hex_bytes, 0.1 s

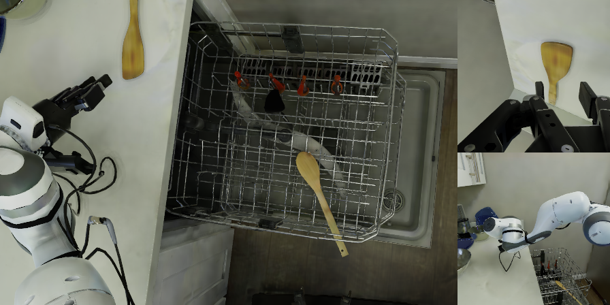R -474 772 222, 36 64 68, -90 42 8, 43. Camera 856, -25 96 9, 97 25 0

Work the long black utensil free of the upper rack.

82173D8217DA835821101
